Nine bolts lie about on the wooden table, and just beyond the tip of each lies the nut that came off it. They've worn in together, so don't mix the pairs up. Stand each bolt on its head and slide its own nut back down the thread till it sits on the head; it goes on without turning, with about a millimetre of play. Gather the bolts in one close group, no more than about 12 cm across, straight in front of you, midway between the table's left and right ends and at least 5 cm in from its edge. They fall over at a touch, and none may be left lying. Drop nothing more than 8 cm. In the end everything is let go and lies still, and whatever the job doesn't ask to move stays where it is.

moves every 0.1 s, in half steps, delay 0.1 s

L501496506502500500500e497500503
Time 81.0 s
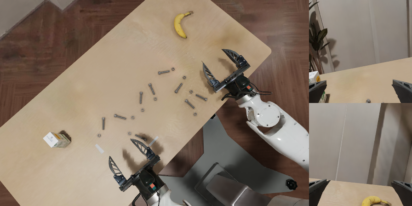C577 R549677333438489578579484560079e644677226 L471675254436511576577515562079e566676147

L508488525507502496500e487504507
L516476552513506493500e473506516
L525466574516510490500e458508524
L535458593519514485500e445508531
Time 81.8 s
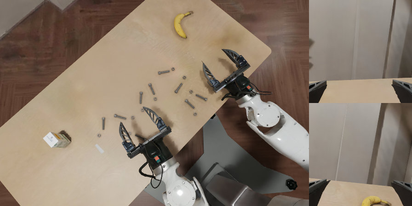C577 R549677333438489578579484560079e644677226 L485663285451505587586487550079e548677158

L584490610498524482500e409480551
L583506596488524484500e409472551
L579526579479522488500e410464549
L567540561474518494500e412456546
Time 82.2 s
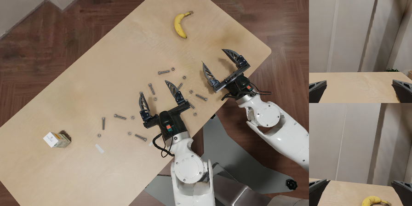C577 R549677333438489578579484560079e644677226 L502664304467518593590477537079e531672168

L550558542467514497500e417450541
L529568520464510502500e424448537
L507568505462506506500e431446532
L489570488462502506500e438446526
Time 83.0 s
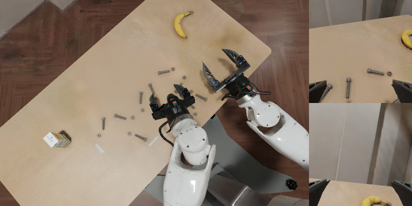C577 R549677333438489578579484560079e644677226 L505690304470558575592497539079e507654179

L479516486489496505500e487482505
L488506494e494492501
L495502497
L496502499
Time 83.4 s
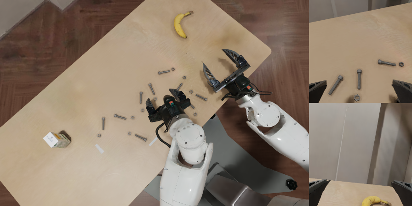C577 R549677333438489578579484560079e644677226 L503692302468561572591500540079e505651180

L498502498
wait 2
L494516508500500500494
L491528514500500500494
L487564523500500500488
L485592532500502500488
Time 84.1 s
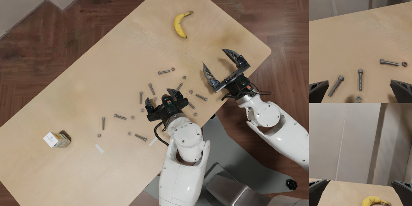C577 R549677333438489578579484560079e644677226 L501697306468560573591500540071e506652182

L483602526496500501488
L485590524496500501488
L490560521498500500488
L491538514498500500488
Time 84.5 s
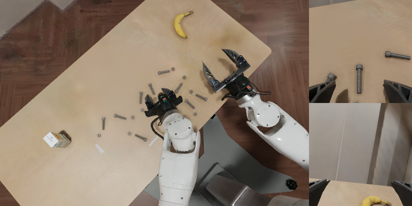C577 R549677333438489578579484560079e644677226 L498714311468561572592501540053e510654188

L496516509500500500488
L497504503500500500488
L500500500500500500488
L500500500500500500488
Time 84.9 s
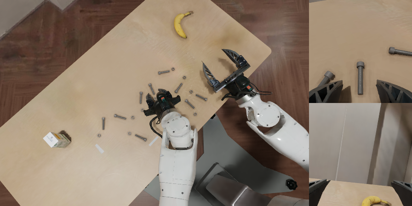C577 R549677333438489578579484560079e644677226 L497716312468561572592501540036e511654190

L500500500500500500488
L500500500500500500489
L500500500500500500493
hold
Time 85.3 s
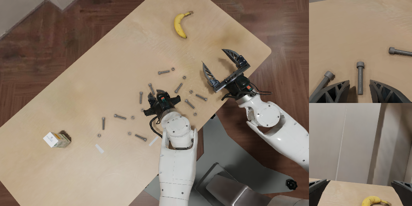C577 R549677333438489578579484560079e644677226 L497716312468561572592501540023e511654190

hold
hold
L497510507
L495520513
L495524515
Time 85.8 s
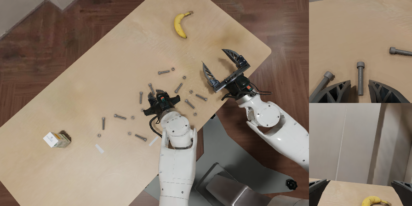C577 R549677333438489578579484560079e644677226 L497718313468561572592500540021e512655191

L493524516
L494518512
L495512507
L499504504500500500494
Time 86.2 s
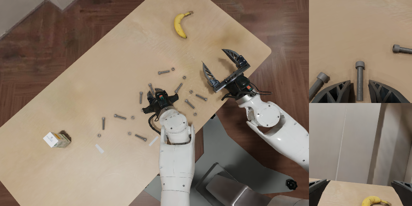C577 R549677333438489578579484560079e644677226 L496721315468561572592500540021e514655194

L501502504500500500494
L501500504500500500489
L500500502500500500491
L500500502500500500493
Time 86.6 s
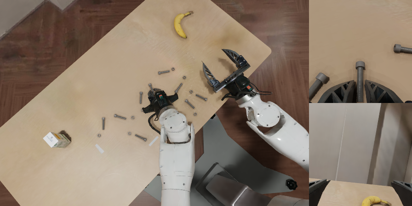C577 R549677333438489578579484560079e644677226 L496722315468561572592501540007e515655195

L500500502500500500495
L500500502500500500495
L502500500500500500495
L502500500500500500504
L502486500497504505500
L502474498496508509500
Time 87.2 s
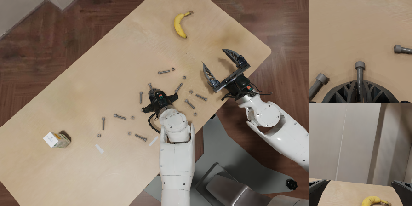C577 R549677333438489578579484560079e644677226 L496721315468562572592502540007e513654195

L502458491486526530500
L506456482474542549500
L510458479466554561500
L513464475463560566500
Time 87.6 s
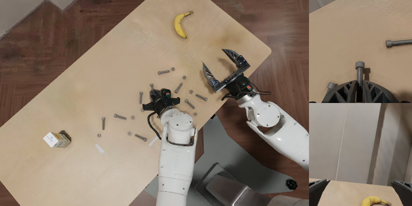C577 R549677333438489578579484560079e644677226 L497714312468564569593535511007e507646194

L512472471462562568500
L511476469461562566500
L513480466461564566500
L511480467461564564500
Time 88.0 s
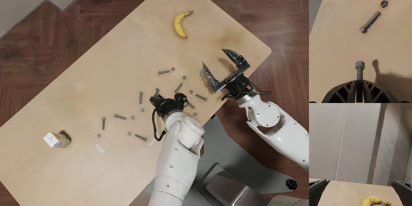C577 R549677333438489578579484560079e644677226 L500711306467567566567566466007e501633196

L511484465461566564500
L511484469461568564500
L511490465461568562500
L511490467461568562500
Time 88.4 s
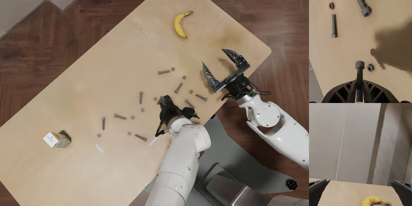C577 R549677333438489578579484560079e644677226 L503709299467571563508568427007e500613203

L511494465460568560500
L511496467460570560500
L507502466460568558500
L505508468459568556500
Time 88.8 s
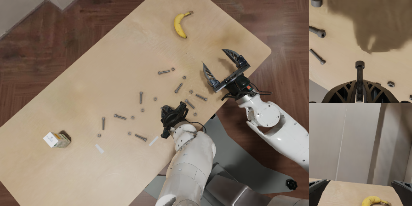C577 R549677333438489578579484560079e644677226 L506708292466574558440531426007e511595216

L503512475467558546500
L500514480474546539500
L499518486483528524500
L501520494489516513500
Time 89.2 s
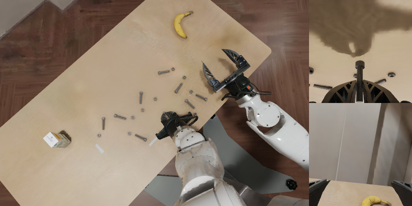C577 R549677333438489578579484560079e644677226 L508711288466576556414499449007e522589223

L499512496495506505500
L500504498
hold
hold
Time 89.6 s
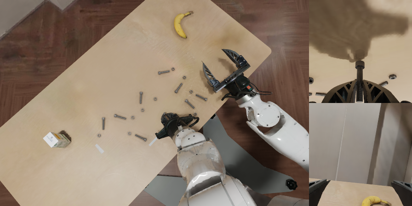C577 R549677333438489578579484560079e644677226 L507713288465576555413496451007e524590225

hold
L500506498502498500500
L500510498503496497500
L500512498503494497500
L496508501503494497500
L498504500502496498514e482510492
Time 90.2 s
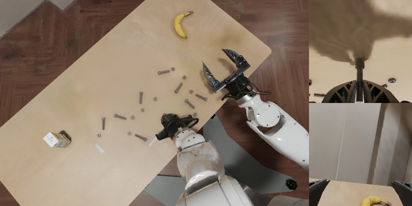C577 R549677333438489578579484560079e644677226 L507714288465575555414498449007e523591225

L498500500502498500514e481508490
L500500502502498498510
hold
hold
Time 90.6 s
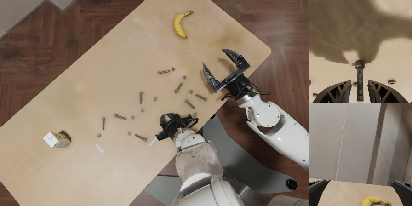C577 R549677333438489578579484560079e644677226 L507715288465575556415499448019e521592223

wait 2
L498484500
L498470502
L491452516506486490500
L483442526511474477500
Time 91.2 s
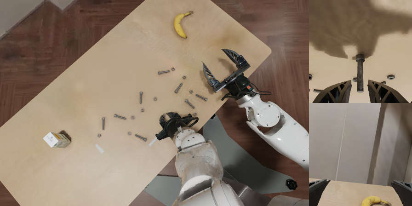C577 R549677333438489578579484560079e644677226 L507710289465576555417502444019e518590221

L484456528521452458500
L485476526528432442500
L494496518529424436500
L494498518527424437500
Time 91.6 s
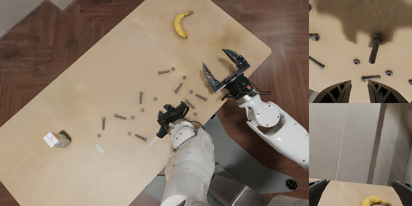C577 R549677333438489578579484560079e644677226 L504704293469578554456538419019e508592212

L497502515525424437500
L495502515525424437500
L495504515523422437500
L493506514521420438500
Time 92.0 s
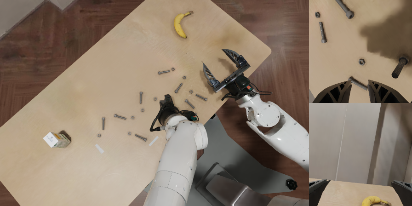C577 R549677333438489578579484560079e644677226 L502704296476582552525557422019e498606202

L495506513519420438500
L496510511517420437500
L495512513515420439500
L495514513513418440500
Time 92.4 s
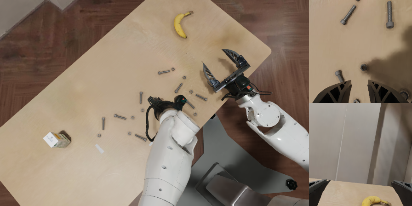C577 R549677333438489578579484560079e644677226 L501705299483584551583540462019e496622195

L495520515511420440500e519568494
L495524515510420443500e523558503
L493534522506444462500
L495548526503468477500
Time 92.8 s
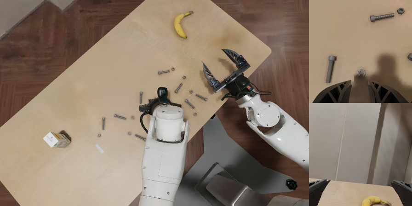C577 R549677333438489578579484560079e644677226 L500709302488586549599508509019e499633194

L496544517502486489500
L498532511
L499516506
L505508503e502494508
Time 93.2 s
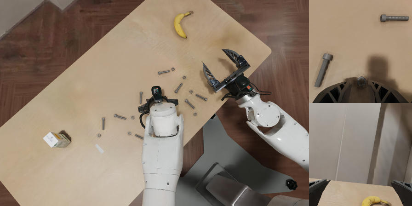C577 R549677333438489578579484560079e644677226 L498717305490586549598501519019e503637198

L504502501
hold
L502498502
L502498502
